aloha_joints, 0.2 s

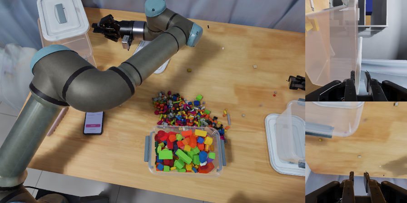R joints 57 -87 128 -169 -63 -31, 594 -431 202, 70 10 -70, -14 99 0, 22. L joints 61 -27 38 -18 -31 -83, 735 357 171, -2 100 -5, 0 5 100, 21. Camera 151 3 804, 41 8 -91, 17 -98 0
[1.059, -0.476, 0.661, -0.313, -0.534, -1.451, 0.25, 0.991, -1.514, 2.233, -2.949, -1.093, -0.542, 0.25]

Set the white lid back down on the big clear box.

[1.071, -0.490, 0.688, -0.328, -0.525, -1.449, 0.25, 0.991, -1.514, 2.233, -2.949, -1.093, -0.542, 0.26]
